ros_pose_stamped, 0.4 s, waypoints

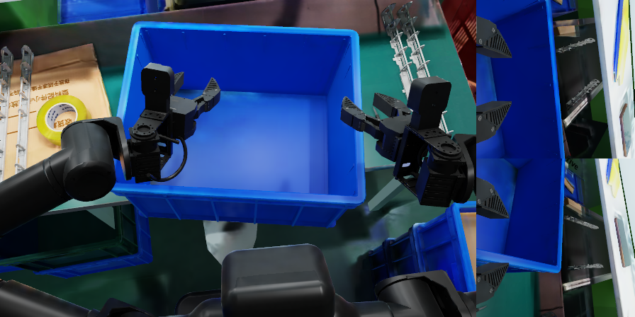R 413 -226 343, 79 20 -58, 13 -98 -16, 61. L 503 95 323, 79 -27 -55, -32 -95 1, 59. Camera 37 37 1091, 35 -2 -94, -9 -100 -2
right_pose: {position: {x: 0.4132, y: -0.2256, z: 0.3432}, orientation: {x: -0.889, y: -0.022, z: -0.447, w: 0.100}}
right_gripper: {position: 0.0607}
left_pose: {position: {x: 0.5028, y: 0.0952, z: 0.3227}, orientation: {x: 0.869, y: -0.138, z: 0.468, w: 0.082}}
left_gripper: {position: 0.0589}

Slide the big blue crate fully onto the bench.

right_pose: {position: {x: 0.4307, y: -0.2340, z: 0.3008}, orientation: {x: -0.914, y: 0.070, z: -0.399, w: -0.028}}
right_gripper: {position: 0.0597}
left_pose: {position: {x: 0.4178, y: 0.2023, z: 0.3305}, orientation: {x: 0.902, y: -0.090, z: 0.419, w: 0.046}}
left_gripper: {position: 0.0602}
